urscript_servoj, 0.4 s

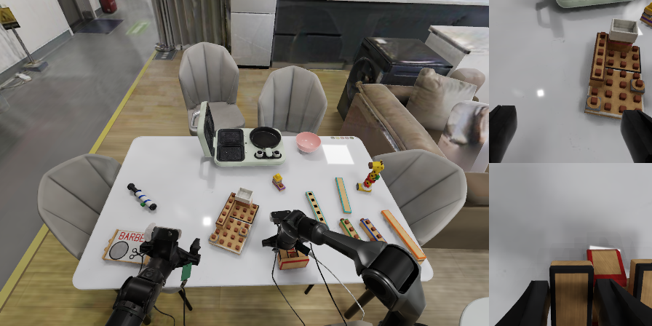R joints 36 104 -67 -5 51 35, 288 -86 55, 11 1 -99, 8 -100 0, 31. L joints -18 41 -33 5 30 -5, 240 236 226, 80 -16 -57, -21 -98 -3, 75. Camera -74 79 875, 69 -4 -73, -3 -100 2
servoj([0.6210, 1.8114, -1.1771, -0.0792, 0.8985, 0.6074]) # right
rq_move(163) # right
servoj([-0.3169, 0.7157, -0.5707, 0.0822, 0.5296, -0.0859]) # left
rq_move(27) # left

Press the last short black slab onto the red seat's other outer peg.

servoj([0.6241, 1.8303, -1.1472, -0.0941, 0.8716, 0.6291]) # right
rq_move(201) # right
